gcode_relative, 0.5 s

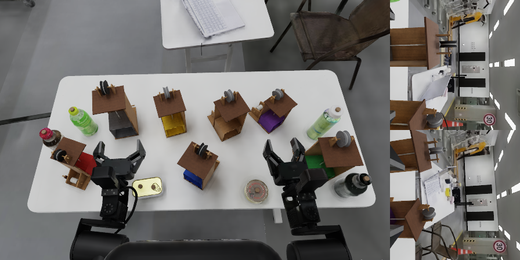R 426 -247 204, 99 9 -8, 9 -99 -6, 70. L 446 221 197, 100 5 -2, 5 -100 -1, 102. Camera 147 -11 875, 43 2 -90, 0 -100 -2

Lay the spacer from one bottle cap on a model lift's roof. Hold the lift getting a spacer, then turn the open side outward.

T1 G91 G1 X-6.9 Y-19.6 Z57.0 A-0.7 B0.3 C0.8 S68.2
T2 G91 G1 X-4.0 Y-11.9 Z11.4 A-0.3 B11.4 C-4.8 S85.5
